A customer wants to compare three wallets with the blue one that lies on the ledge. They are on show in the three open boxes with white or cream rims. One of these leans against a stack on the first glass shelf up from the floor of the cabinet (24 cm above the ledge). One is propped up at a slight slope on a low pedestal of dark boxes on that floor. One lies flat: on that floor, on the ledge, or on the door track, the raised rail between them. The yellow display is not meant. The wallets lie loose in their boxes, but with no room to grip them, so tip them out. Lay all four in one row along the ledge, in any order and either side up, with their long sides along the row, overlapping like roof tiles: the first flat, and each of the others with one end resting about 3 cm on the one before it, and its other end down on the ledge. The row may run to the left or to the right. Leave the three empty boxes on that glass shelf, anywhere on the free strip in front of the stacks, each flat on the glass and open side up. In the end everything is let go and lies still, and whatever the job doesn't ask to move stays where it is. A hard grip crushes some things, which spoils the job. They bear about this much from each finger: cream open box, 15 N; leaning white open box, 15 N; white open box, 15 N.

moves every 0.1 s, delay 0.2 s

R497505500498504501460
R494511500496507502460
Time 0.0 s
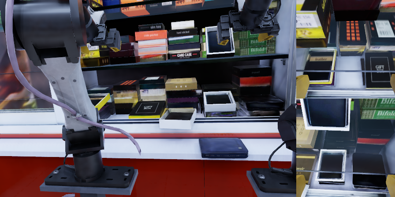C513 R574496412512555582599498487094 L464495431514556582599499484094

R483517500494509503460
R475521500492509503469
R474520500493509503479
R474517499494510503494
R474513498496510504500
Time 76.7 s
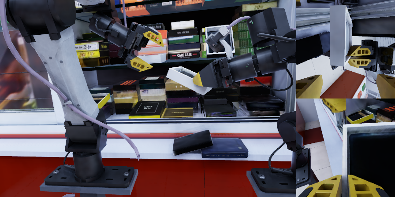C513 R532518383414524545548505588006 L509502397583555491553417481062

R498485488508491504500 L503490499500500496500
R499484489509493504500 L502491499500500496500
R499484489509493504500 L502491499500500496500
R498487490507494503500 L502491499500500496500
R498491493505495502500 L503491499500500496500
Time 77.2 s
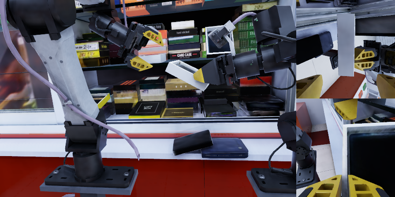C513 R532515381411519541542501591006 L509502397583555491552417480062

R498493494504496501500 L503491499499500496500
R499493495504497501500 L502491499500500496500
R499494496503498501500 L502491499500500496500
R499494496503498501500 L502491499500500496500
R499494496503498501500 L503491499500500496500
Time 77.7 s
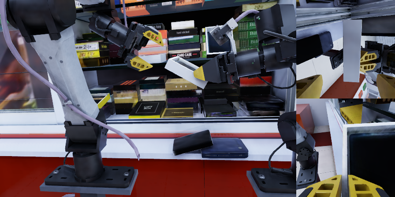C513 R532514380409517539539499592006 L509502397583555491552417480062

R499494496503498501500 L503491499499500496500
R499494496503498501500 L502492499500500497500
R499494496503498501500 L502492499500500497500
R499494496503498501500 L502492499
R499494496503498501500 L502492499
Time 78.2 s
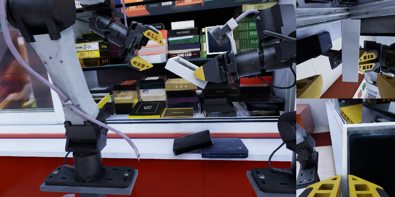C513 R532514380409517539539499592006 L509502397584554491551417480062

R499495497 L501493499
R499496498 L501493499
R499497499 L501493499
R500498499 L502493499
R500498499 L502493499
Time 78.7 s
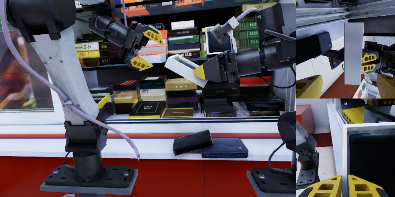C513 R531513379409515538538497592006 L509502397584554491551416480062

R500498499 L501493500
R500498499 L501494499
R500498500 L501494499
R500498500 L501495500
L501495500
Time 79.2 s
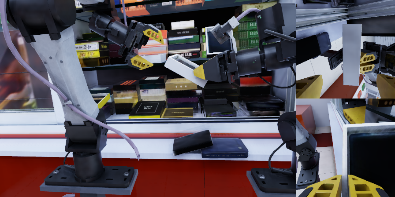C513 R531513379409515538538497593006 L510501397584553491550416480062

L501495500
L501496500
L501496499
L501497500
L500497500
L500497500
R500499500 L503498505502499499500
R500500500 L507499510504498498500
L513502510505497498500
L518506509505497497500
L519510503503498498500
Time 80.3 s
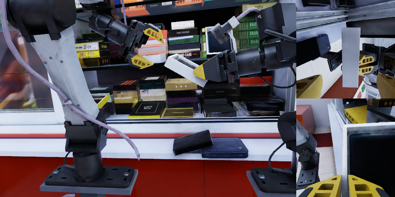C513 R531513379409515538538497593006 L511500399585552493550416479062

L517510503501498499500
L514508504
L512509504
L509509503501497501500
L508509501
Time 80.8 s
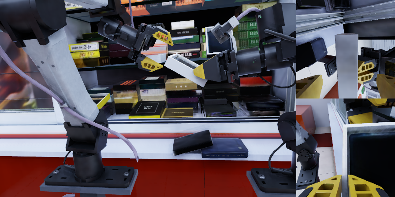C513 R531513379409515538538497593006 L517503398587549493547414478062

L506507502
L506508501501499502500
L506508501
L504509501
L503508501
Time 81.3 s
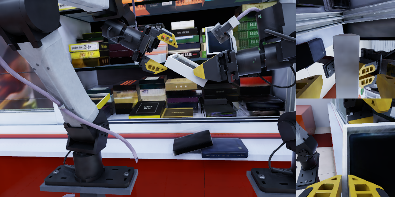C513 R531513379409515538538497593006 L519504397587549492547414479062

L501506503
L501505502
L501505502
L500505502
L500505502
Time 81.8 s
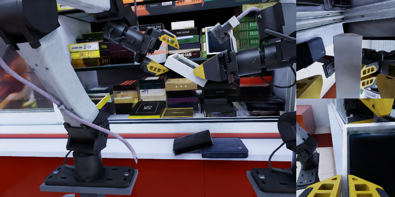C513 R531513379409515538538497593006 L520505397587549492547414479062

L500505502
L500505502
L500505502
L501504502
L501503502
L501501502
hold
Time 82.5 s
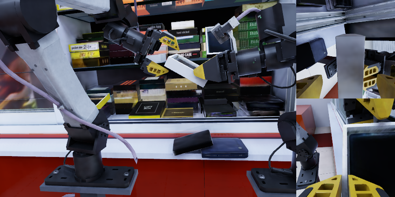C513 R531513379409515538538497593006 L520506397586551493548415479062

hold
hold
L500501500500500500464
L500501500500500500464
L500500500500500500481
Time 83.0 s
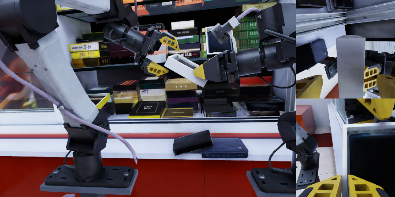C513 R531513379409515538538497593006 L520506397586551494548415478053

hold
hold
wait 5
L500500500499500500521
L500500500500500500521
L500500500500500500512
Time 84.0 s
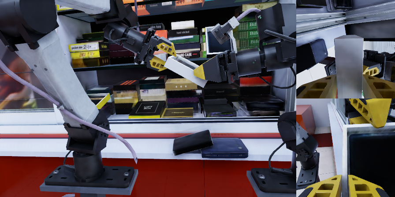C513 R531513379409515538538497593006 L520506397586551494548415478036

hold
hold
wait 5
L500500500500500500478
L500500500500500500478
L500500500500500500488
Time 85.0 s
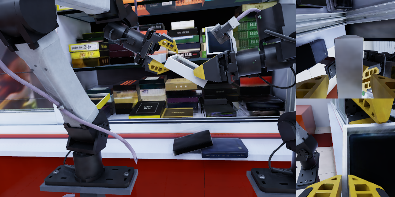C513 R531513379409515538538497593006 L520506397586551494548415478038

hold
hold
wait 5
R500499500500500500522
R500500500500500500522
R500500500499500500513
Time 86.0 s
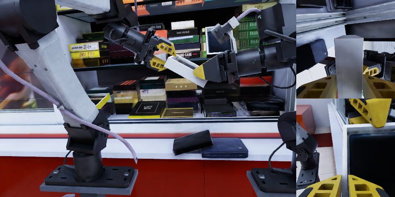C513 R531513379409515538538497593015 L520506397586551494549415478027

hold
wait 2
R502503493496497499500
R504504486494494499500
R512498485494496499500 L500500499
R518491485495498499500
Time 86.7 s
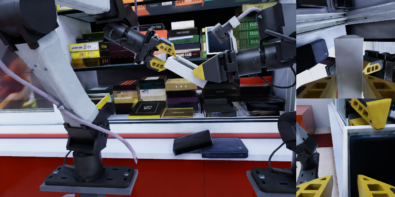C513 R532513379408515537537497593027 L520506397586551494549416478027

R522483494495506499500 L496505498499499503500
R522481501494512498500 L492510497500498507500
R519483505491516498500 L482519493501496514500
R518486510489519498500 L473526490502495519500
R520492515487522497500 L465531487503494524500
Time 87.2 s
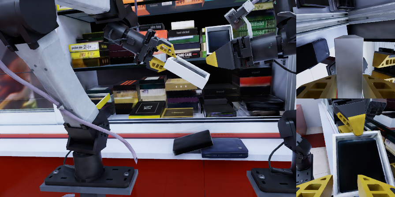C513 R541505379414516548548496588027 L519507397584553495551417479027

R524496519486525497500 L460534486504494526500
R520503516487520498500 L467528490503495521500
R522505517487522498500 L465528491503495522500
R524505518487523498500 L461528493504494524500
R520504515489519499500 L467523494503495520500
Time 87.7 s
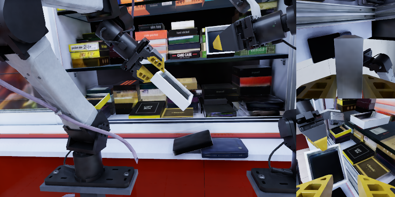C513 R547498383427521565566498575027 L509516392570571502570432480027

R523503515490520499500 L464524496504494522500
R526504516489522499500 L460525499505494523500
R531501518489526498500 L458528505506492525500
R534501519489528498500 L459527510508491525500
R536502518489528498500 L470527513507492523500
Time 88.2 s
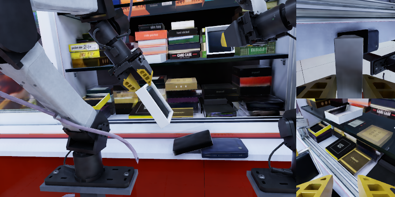C513 R556496389448529580584502554027 L497524391549586513587453482027

R538504517489529498500 L479526515507493520500
R539503516489530497500 L491526514506495517500
R539503515490530497500 L498525513505496515500
R538503513490529497500 L501522509504497512500
R537503511491527498500 L501518507503497510500
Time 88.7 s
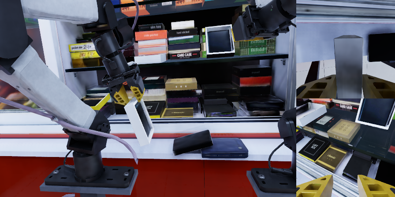C513 R567494396475538589597503526027 L492534392529594518595474482027

R531503508493523498500 L499513507503496508500
R526503506494519498500 L498507507502496505500
R521502504495517498500 L496503507503496504500
R518501504496515499500 L495502506502497503500
R516501503496513499500 L495502505502497504500
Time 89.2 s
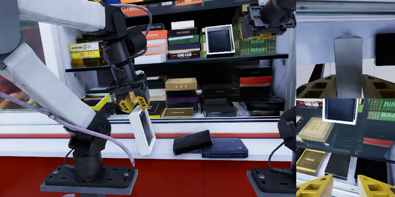C513 R576494399497545589600501503027 L493539392523596518596480482027

R515501502497512499500 L495502504502498504500
R513500503497510499500 L495502504501498504500
R512500504497510499500 L495502504501498503500
R509499505497508500500 L495502504501498503500
R507500503497507500500 L495502504501498503500
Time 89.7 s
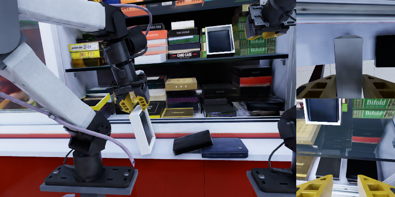C513 R581494401509547588599500490027 L493539392523596519597480483027

R505501500498505500500 L496502504501498503500
R504501499498504500500 L496502504501498503500
R503501498499503500500 L496502503501498503500
R502501498 L496502503501498503500
R502501499 L496502503501498503500
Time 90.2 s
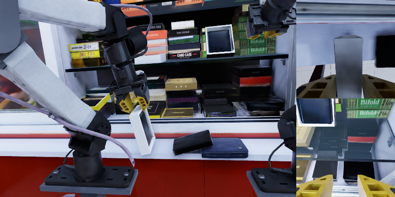C513 R582494402512549586599500486027 L493539393522596519597481483027

R502501499 L496502503501498503500
R502501499 L496502503501499502500
R502501499 L496502503
R502501499 L496502503
R502501499 L497501502
R502501499 L497501502
L497501502
L497501502
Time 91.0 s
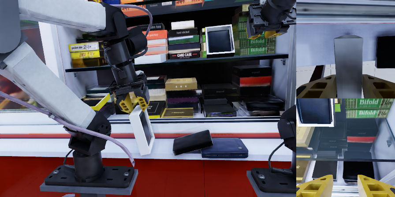C513 R583494402513549586599500485027 L493539393522596519597481483027

L497501502
L497501502
L497501502
L498501501
L498501501
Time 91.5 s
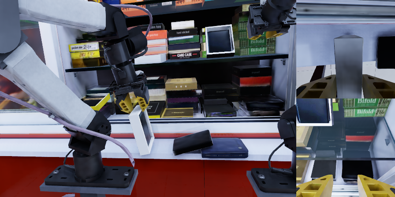C513 R583494402514549586599500484027 L493539393521596520597482483027

hold
hold
L497502502501497506500
L495502503502495510500
L500501502503495516500
L506499500504495519500
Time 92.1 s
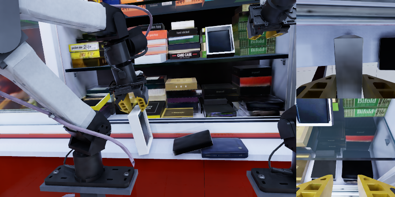C513 R583494402514550586599500484027 L492540394517596521598486484027

L512495499505496522500
L512494498506495524500
L511495497506494525500
L510495496506494525500
L510496496506494525500
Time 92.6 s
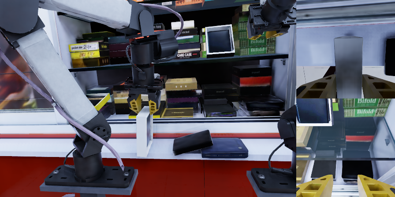C513 R583494402514550586599500484027 L499541393495597524597511480027

L511497496506495525500
L510499496506496522500
L509500497505497518500
L502499498504498512500
L497498499503498508500
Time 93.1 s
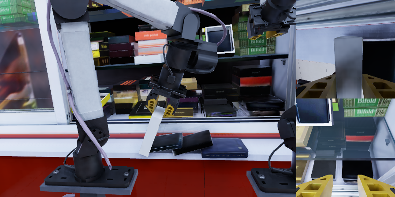C513 R583494402514550586599500484027 L508542392467590530590539482027

L487495500501499504500
L480493501500500504500
L472485500498500499500
L464478499495501495500
L463468498494502489500
